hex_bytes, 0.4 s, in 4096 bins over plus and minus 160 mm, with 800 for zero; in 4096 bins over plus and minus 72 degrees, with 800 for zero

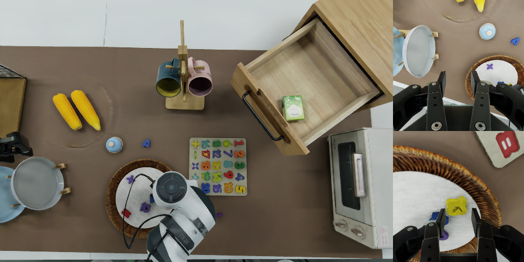R -109 812 -130, -16 96 -23, 77 -2 -63, 42. L -423 507 18, -1 99 -10, 94 4 34, 40. Camera 859, 0 99 15, 100 0 0

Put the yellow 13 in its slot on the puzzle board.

8167FE8508008008008558008008008008008008A4
